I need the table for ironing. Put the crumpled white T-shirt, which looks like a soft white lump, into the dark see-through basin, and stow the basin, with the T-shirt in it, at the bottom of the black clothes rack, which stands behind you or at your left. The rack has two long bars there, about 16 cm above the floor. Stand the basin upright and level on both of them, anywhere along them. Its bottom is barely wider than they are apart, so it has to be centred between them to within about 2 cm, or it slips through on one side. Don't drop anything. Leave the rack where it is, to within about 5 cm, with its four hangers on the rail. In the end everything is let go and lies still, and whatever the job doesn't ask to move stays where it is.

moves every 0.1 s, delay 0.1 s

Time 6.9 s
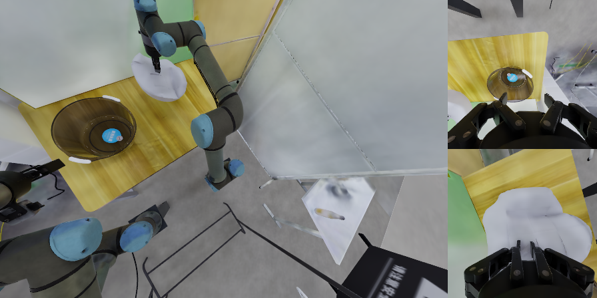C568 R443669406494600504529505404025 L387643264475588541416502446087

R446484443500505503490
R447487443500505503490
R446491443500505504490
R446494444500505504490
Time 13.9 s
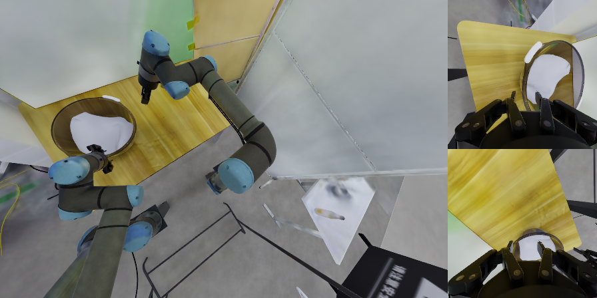C568 R440662358465594498506500400062 L401697288480592534453461579050

L493535512
L492536513
L493535512
L493533511
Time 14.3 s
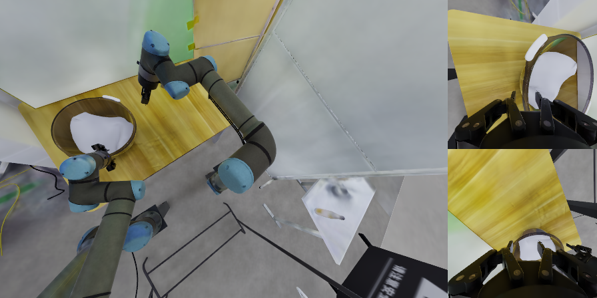C568 R440662358465594498506500400062 L398710292480592534453461579050

L494526509
L495521508
L496516506499499500460
L497516505499499500460
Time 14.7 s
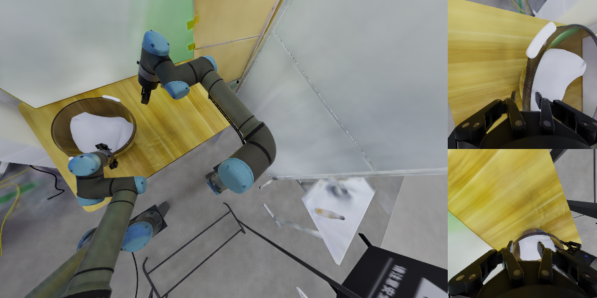C568 R440662358465594498506500400062 L396718295480592533453461579047

L498510503500499500460
L499504502501500500470
L500500500500500500486
L500500500500500500486
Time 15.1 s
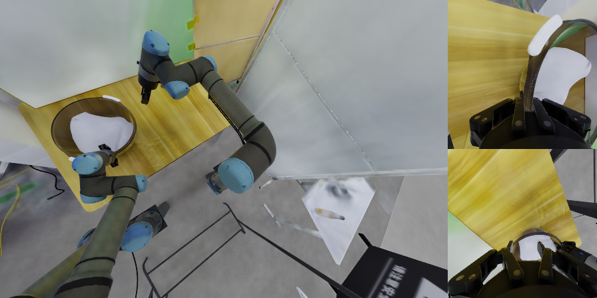C568 R440662358465594498506500400062 L396721296480592533452461579014

L500500500500500500486
hold
hold
hold
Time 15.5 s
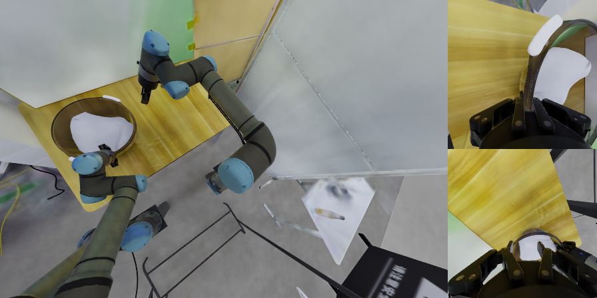C568 R440662358465594498506500400062 L396721296480592533452461579014

L500488499
L499476497500498500490
L496461487500491500490
L494456477501483500490
L491463468501477501490
